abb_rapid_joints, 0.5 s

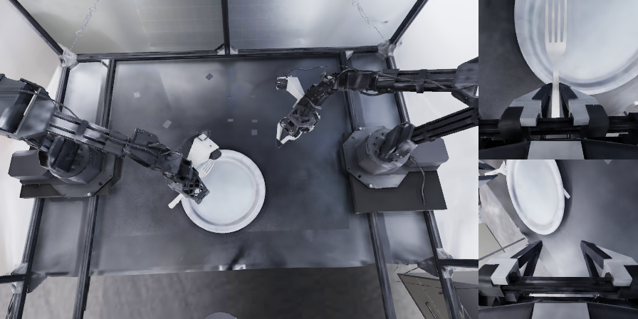R joints -29 -15 49 50 50 -9, 25 -160 128, -41 49 -77, 49 -59 -63, 59. L joints -15 8 23 0 59 -61, -88 120 80, -1 1 -100, -68 -74 0, 9. Camera -272 -24 870, 31 -1 -95, -3 -100 0
T_ROB_R: MoveAbsJ [-29.4,-14.6,48.9,49.7,50.1,-9.2], vmax, fine, tool0;
T_ROB_R: g_MoveTo 58.7;
T_ROB_L: MoveAbsJ [-15.3,7.8,23.5,-0.4,59.5,-61.3], vmax, fine, tool0;
T_ROB_L: g_MoveTo 9.1;

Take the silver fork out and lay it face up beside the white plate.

T_ROB_R: g_MoveTo 58.6;
T_ROB_L: MoveAbsJ [-19.3,-3.0,37.1,-0.2,55.6,-87.6], vmax, fine, tool0;
T_ROB_L: g_MoveTo 0.0;
